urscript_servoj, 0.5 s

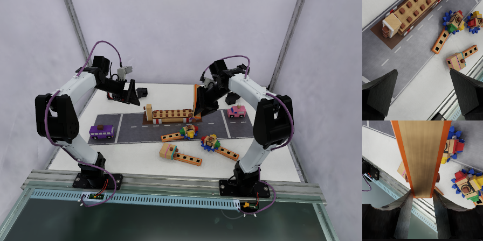R joints 23 80 74 -54 -26 15, 250 -111 194, 24 57 -78, 32 -81 -50, 31. L joints -2 77 69 -47 40 13, 300 192 207, 41 -66 -63, -58 -72 38, 87. Camera -459 -83 819, 72 5 -69, 6 -100 -1
servoj([0.3957, 1.4008, 1.2850, -0.9396, -0.4511, 0.2651]) # right
rq_move(164) # right
servoj([-0.0407, 1.3432, 1.2056, -0.8186, 0.7004, 0.2341]) # left
rq_move(1) # left

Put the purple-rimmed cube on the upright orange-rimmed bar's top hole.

servoj([0.5907, 1.4747, 1.3842, -1.2688, -0.3147, -0.0013]) # right
rq_move(255) # right
servoj([-0.1361, 1.6172, 1.4428, -1.1283, 0.8207, 0.0079]) # left
rq_move(0) # left
